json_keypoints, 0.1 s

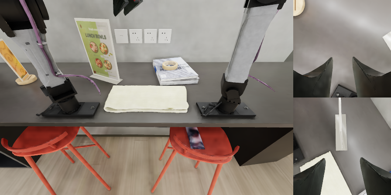R 206 105 333, 38 76 -52, 89 -45 0, 60. L 197 493 213, 54 30 -79, 49 -87 0, 33. Camera -328 2 343, 77 1 -64, 1 -100 0
{"right": {"points": [160.0, 13.6, 395.3, 170.4, 123.0, 332.8, 241.8, 87.3, 333.0]}, "left": {"points": [132.3, 456.7, 307.4, 210.0, 470.1, 213.1, 183.9, 516.4, 213.2]}}

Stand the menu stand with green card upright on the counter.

{"right": {"points": [158.1, 14.1, 403.5, 168.2, 125.6, 344.8, 239.8, 90.7, 344.7]}, "left": {"points": [132.3, 456.7, 307.3, 210.1, 470.1, 213.0, 184.0, 516.4, 213.0]}}
